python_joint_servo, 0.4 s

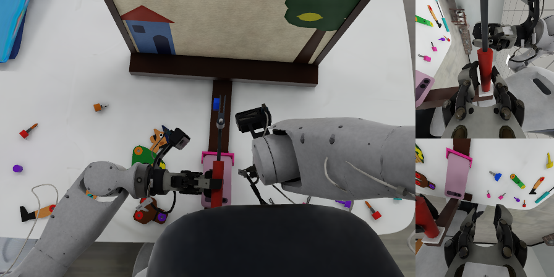R joints 56 -88 -58 -124 89 27 18, 269 -103 235, 0 -3 -100, 28 -96 3, 40. L joints 88 -58 -60 -97 -32 -21 -64, 235 10 250, -3 -99 13, 0 13 99, 25. Camera 193 31 1072, 17 0 -99, 1 -100 0
right.servo_j([0.981, -1.528, -1.019, -2.162, 1.554, 0.476, 0.318])
right.gripper.move(0.040)
left.servo_j([1.539, -1.016, -1.042, -1.694, -0.562, -0.365, -1.114])
left.gripper.move(0.025)

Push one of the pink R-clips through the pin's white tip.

right.servo_j([0.843, -1.562, -1.093, -2.172, 1.481, 0.428, 0.237])
right.gripper.move(0.042)
left.gripper.move(0.000)
